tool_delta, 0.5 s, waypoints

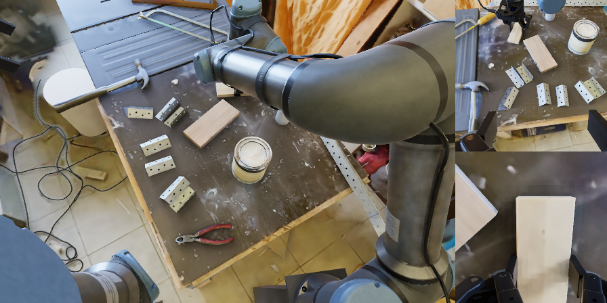R 76 742 617, 0 100 0, -12 0 99, 52. L -342 364 366, 59 77 24, 39 0 -92, 88. Camera 760, 6 89 44, 100 -6 0

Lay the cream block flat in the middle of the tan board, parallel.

R499499484500500500459 L500500500
